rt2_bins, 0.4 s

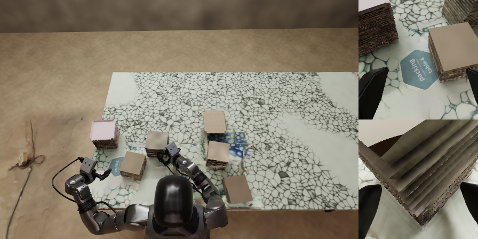R 352 73 40, 62 66 -43, 67 -73 -14, 82. L 230 343 151, 71 -40 -58, -46 -88 5, 82. Camera -119 -7 1107, 53 0 -85, 0 -100 0

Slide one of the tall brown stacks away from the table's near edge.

0 128 127 128 128 128 128 0 128 128 128 128 128 128 0
